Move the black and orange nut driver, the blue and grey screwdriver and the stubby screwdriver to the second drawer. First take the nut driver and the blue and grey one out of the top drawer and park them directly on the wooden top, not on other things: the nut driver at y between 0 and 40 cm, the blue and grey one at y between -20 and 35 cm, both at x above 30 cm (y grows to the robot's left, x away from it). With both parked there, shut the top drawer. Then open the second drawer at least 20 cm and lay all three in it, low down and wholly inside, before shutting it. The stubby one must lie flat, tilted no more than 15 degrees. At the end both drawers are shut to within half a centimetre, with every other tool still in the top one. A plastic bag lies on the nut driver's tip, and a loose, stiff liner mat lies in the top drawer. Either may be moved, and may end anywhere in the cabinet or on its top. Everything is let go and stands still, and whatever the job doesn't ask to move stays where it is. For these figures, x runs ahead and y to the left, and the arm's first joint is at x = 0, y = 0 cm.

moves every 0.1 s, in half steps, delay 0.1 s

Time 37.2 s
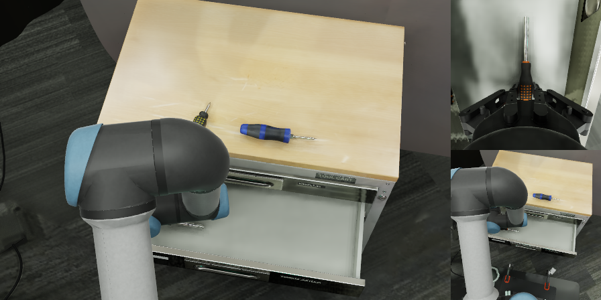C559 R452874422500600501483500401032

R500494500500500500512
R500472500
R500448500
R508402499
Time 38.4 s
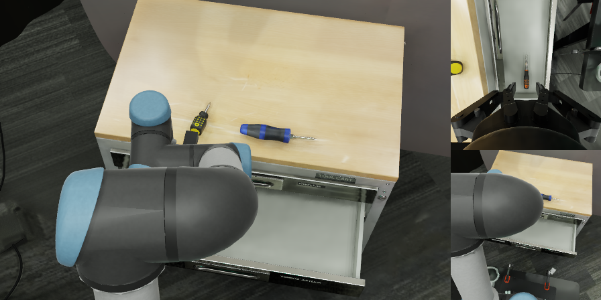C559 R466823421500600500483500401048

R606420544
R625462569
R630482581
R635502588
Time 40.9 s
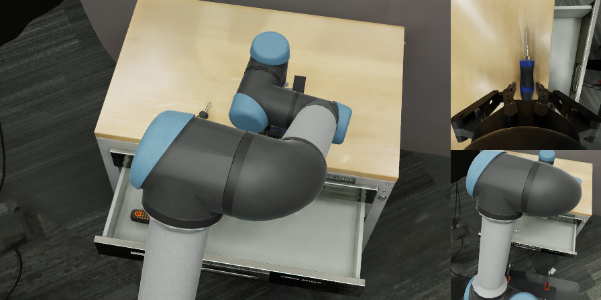C559 R521822454500600501483501402048

R500504497
hold
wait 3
R500500500500500500460
R500498500500500500460
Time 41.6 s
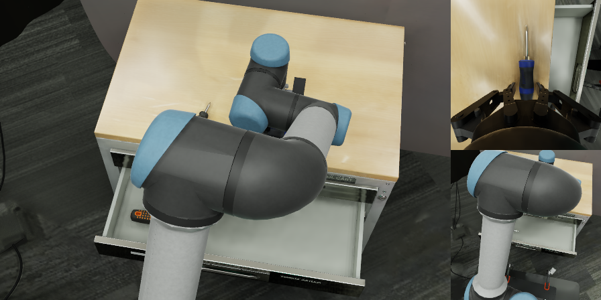C559 R521823453500600501483501402047

R500474497500500500460
R501452496500500500468
R506436474500500500468
R511436452500500500468
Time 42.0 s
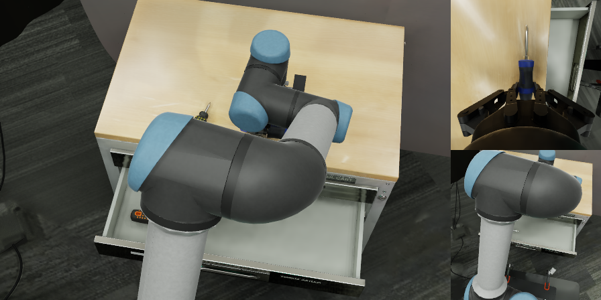C559 R521818452500600500483500402032

R521458406
R528480375
R533500353
R533504353
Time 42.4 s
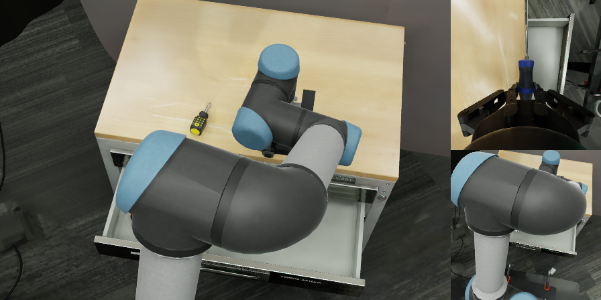C559 R525813434499600500483500402032

R528534375
R524562395
R514606439
R509632464
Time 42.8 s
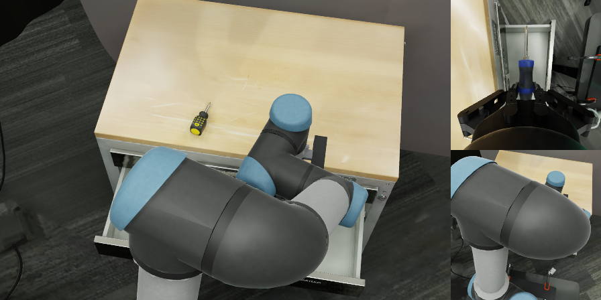C559 R529821412500600500483500402032

R503654490
R504656495
R501656498
R501654498
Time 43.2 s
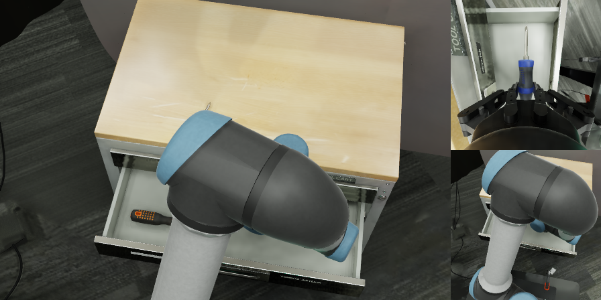C559 R530848409500600500483500402032

R502624501
R503596503
R503556503
R503540503
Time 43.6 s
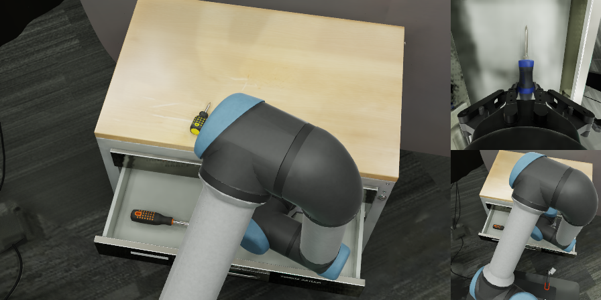C559 R530870409499600500483500402032

R503516505
R503508505
R503500505
R503500503
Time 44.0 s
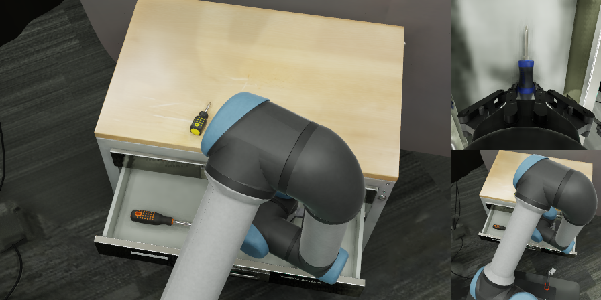C559 R530874409499600500483500402032

R503498503
R503498503
R502498504
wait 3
R500498500500498500516
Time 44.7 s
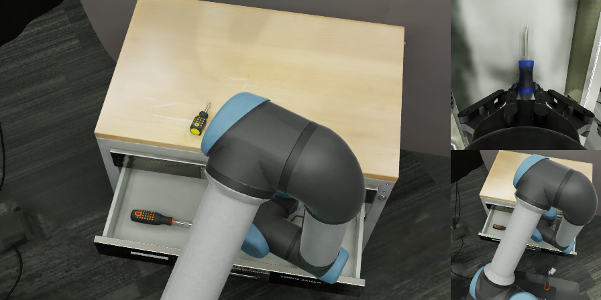C559 R530874409500600500483500402032

R500498500500498500516
R500496500500498500516
R500494500500500500510
R500474500
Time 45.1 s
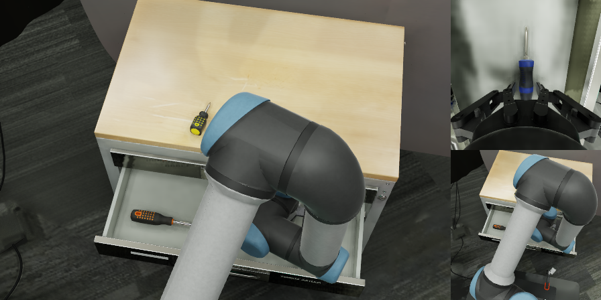C559 R530873409500600500483500401048

R498454499
R493412499500496500500
R487382500500494500500
R473360504500478500500
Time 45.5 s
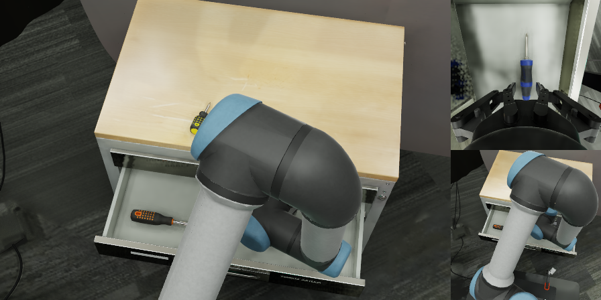C559 R530863409500600500484500401048

R462358505500464500500
R454358506500448500500
R452358505500444500500
R449362512500436500500
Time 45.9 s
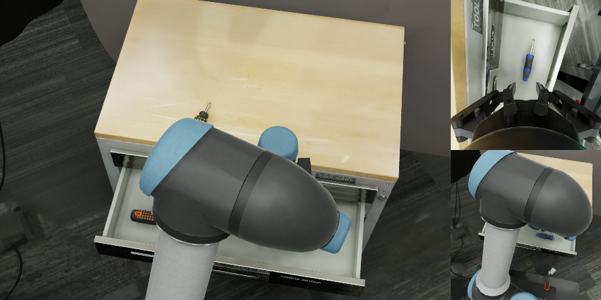C559 R523837410500600500507500400048

R445364519500430500500
R437392544500424500500
R431414565500422500500
R421456596500424500500
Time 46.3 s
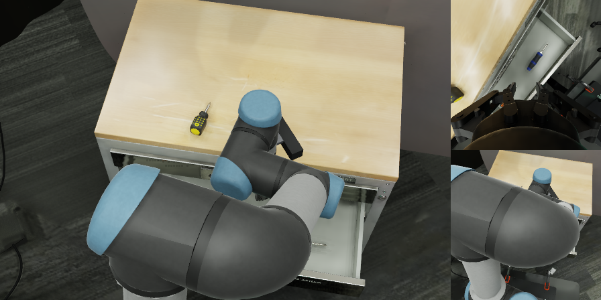C559 R513814416499600500550500413048

R415480609500428500500
R412504622500434500500
R414506623500438500500
R418508619500448500500
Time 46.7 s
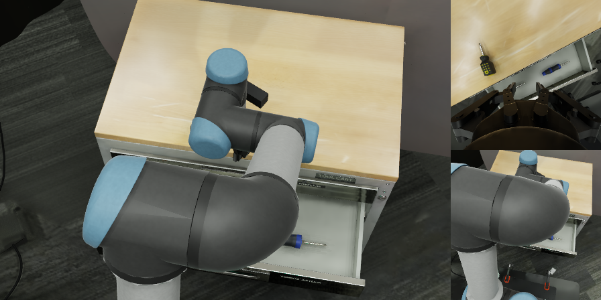C559 R498810436500600500582500443048

R420508613498456499500
R440510582498470499500
R456508560498480499500
R480506525500492500500
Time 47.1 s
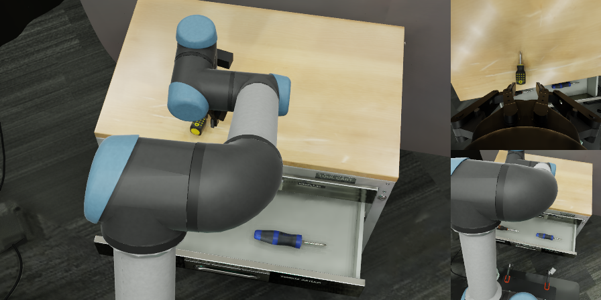C559 R486810454500600500594500466048

R488504511
R498506499
R498504499
R498504499
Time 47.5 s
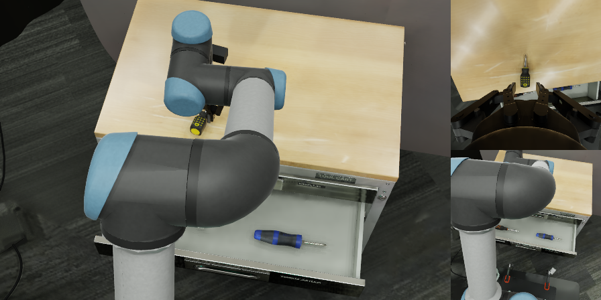C559 R484811457500600500595500468048

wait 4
R499520502
R497538503499502502500
R497552503
R497552503500504500500
R499544502
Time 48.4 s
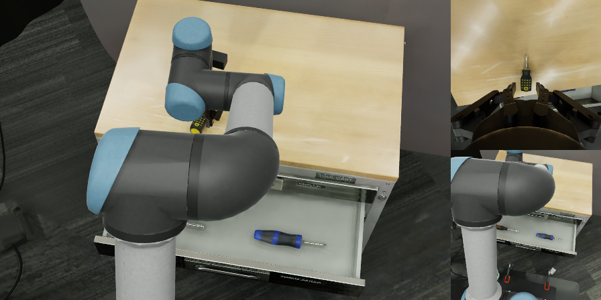C559 R484817457500600500594500467048

R500536500
R501520498
R501510498
hold
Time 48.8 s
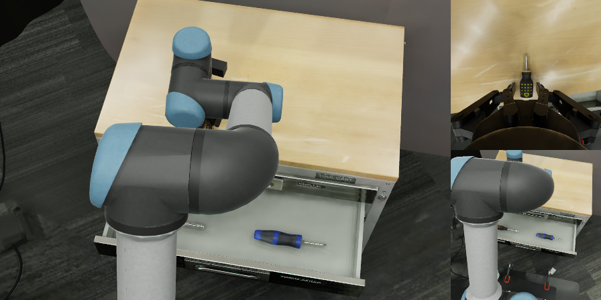C559 R483823457500600500594500466048

hold
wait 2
R500500500500500500460
R500498500500500500460
R501476498500500500460
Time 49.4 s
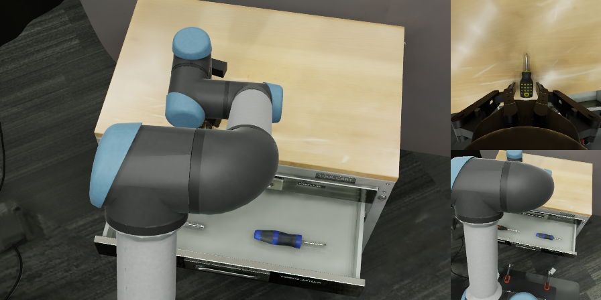C559 R483823457500600500594500466039

R500456497500500500469
R507438479500498500472
R512436463500498500472
R522452423500492500472
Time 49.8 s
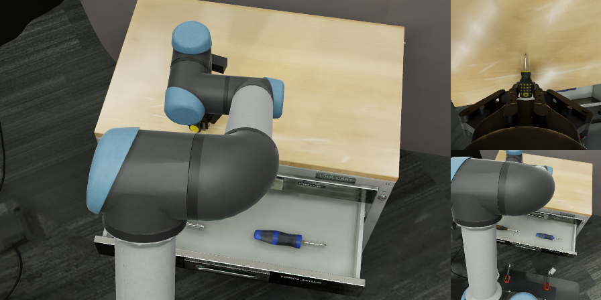C559 R484816455500600499594500467029

R530474395502488501490
R539490368503484500490
R540494364503482500490
R537510367501482498490
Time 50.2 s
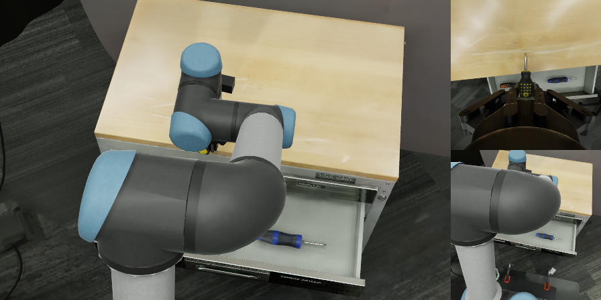C559 R489813435500600499597500474029

R535524376500482500490
R528558406500490500490
R522584430
R512618466
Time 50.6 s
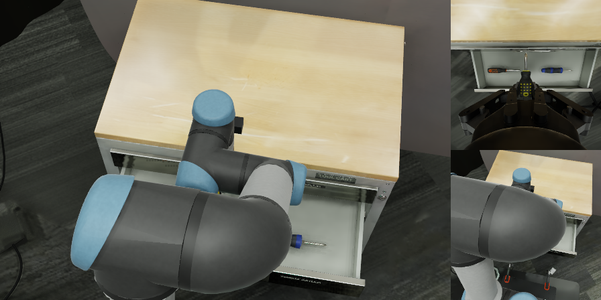C559 R495820414500600499599500483029

R507634482
R501646498
R501648498
R502644501
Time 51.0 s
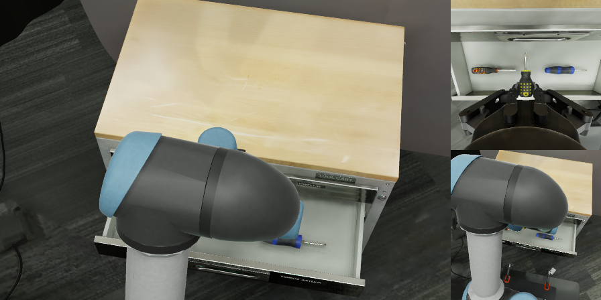C559 R496845410500600499599500483029

R500640500
R500608503
R500580503
R502546504
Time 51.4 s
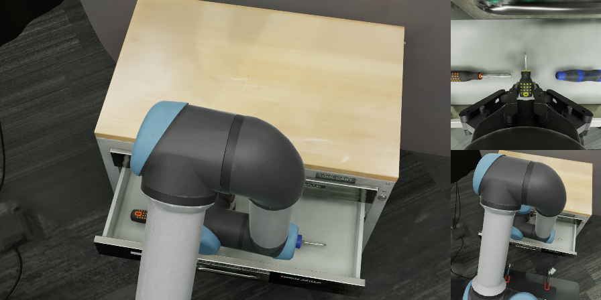C559 R496868410500600499599500483029

R502536504
R501516506
R501506506
R502498507
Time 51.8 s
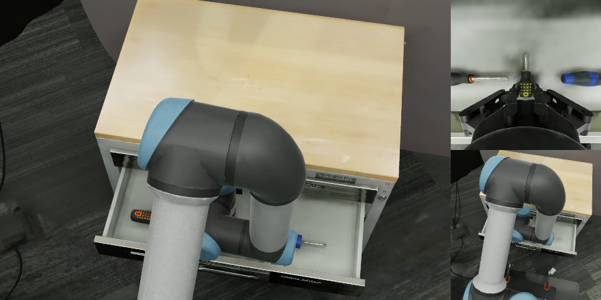C559 R496874410500600499599500483029

R502498507
R501498506
R500498503
hold
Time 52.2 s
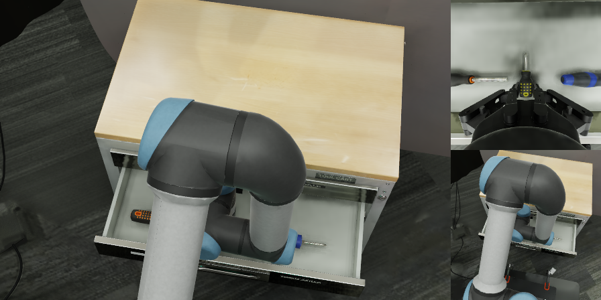C559 R496874410500600499599500483029

hold
R502498501502500501520
R502496501502500501520
R500494500500500500520
R500494500500500500512
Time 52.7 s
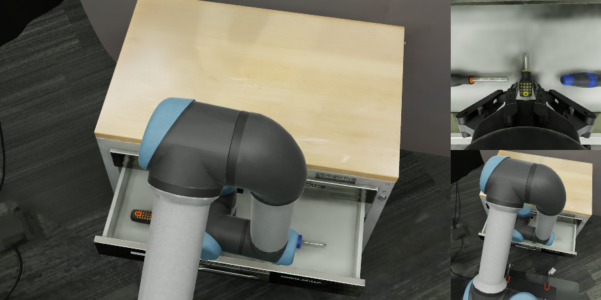C559 R496874410500600499599500483042

R500476500
R500458500
R498420499
R500398497
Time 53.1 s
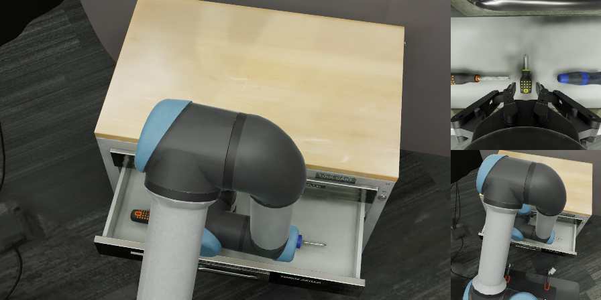C559 R496868411500600499599500483048

R489400491
R478422482
R451458462503500500500
R431480448506500499500
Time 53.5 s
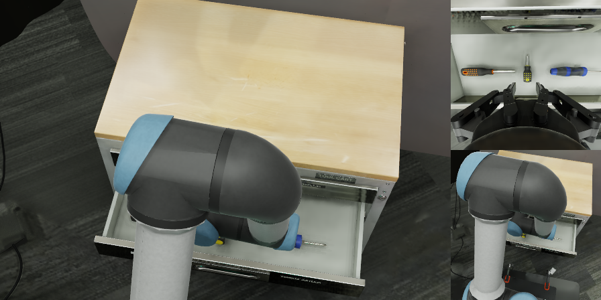C559 R494852409500600500599500483048

R399500424510500498500
R384504415513500497500
R382506410513498497500
R393506419508498499500
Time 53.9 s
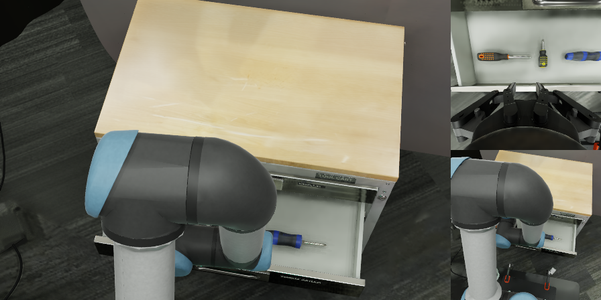C559 R476851396501600506599500483048

R422520441
R445532460503500500500
R476556485
R488568498
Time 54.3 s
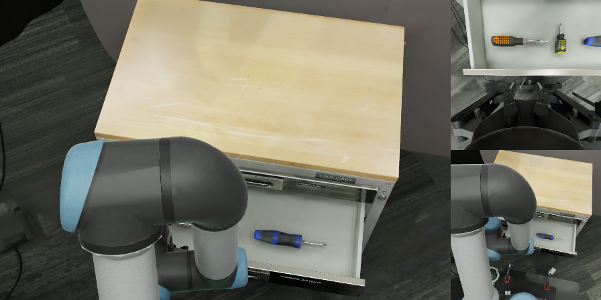C559 R463855387501599510599500484048

R502556517
R504532527
R508512538
R508508540501500498500
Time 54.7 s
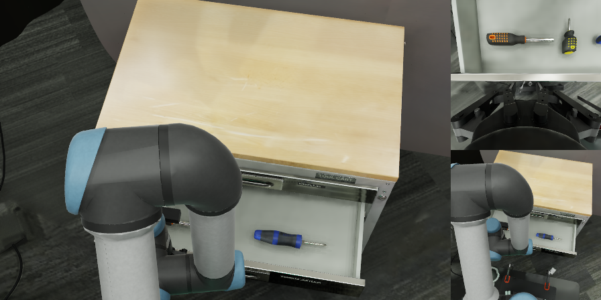C559 R462863390501599510599500484048

R513504565515500497500
R517506586531500494500
R522506609538500495500
R522506614536502494500
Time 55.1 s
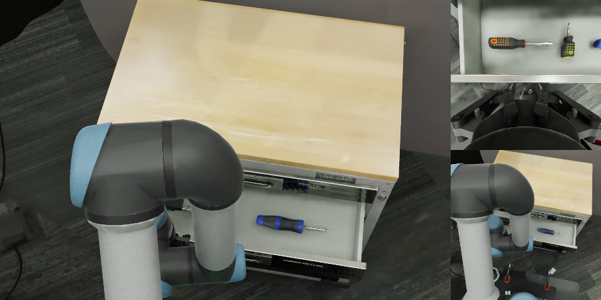C559 R464864403503597522599500484048

R523506617534502494500
R523506617534500494500
R522506614534500494500
R522506612534500494500
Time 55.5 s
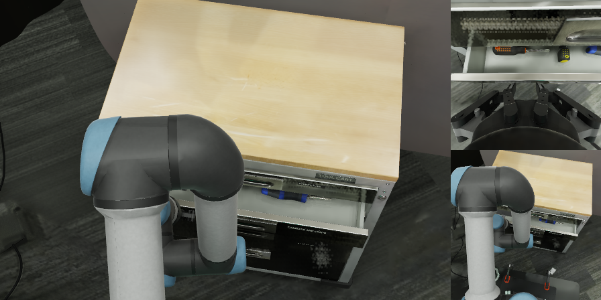C559 R468865424507590543599500484048

R517506586525500495500
R513504563517500496500
R507502529507500498500
R505502512
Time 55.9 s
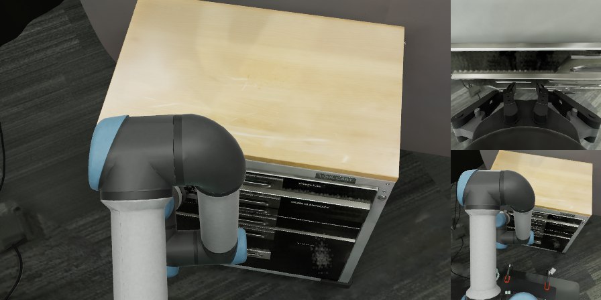C559 R470865439509582556599500484048

R503504500
R504504498
R503504497
hold
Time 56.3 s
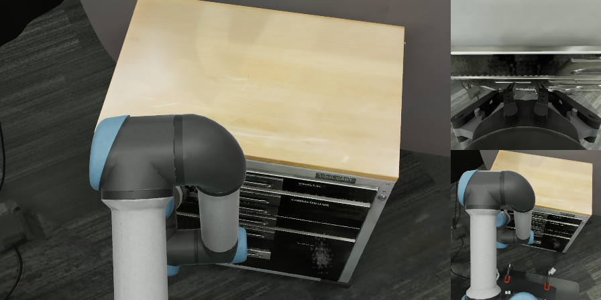C559 R471865440510582556599500484048

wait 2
R500500503
R501500508
R503500513
R501500514
R503500513
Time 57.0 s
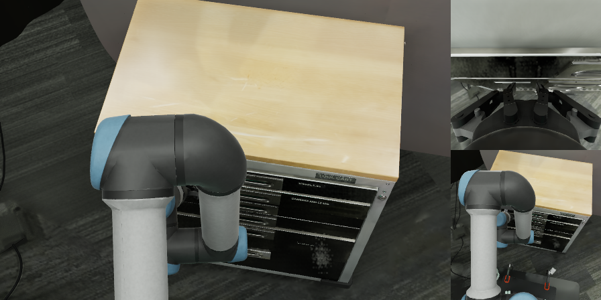C559 R471865441510582556599500484048

R501500511
R502500507
R502500507
R502500504
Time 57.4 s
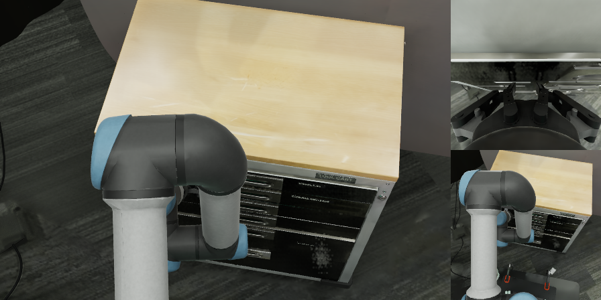C559 R471866442510582556599500484048

hold
hold
hold
hold
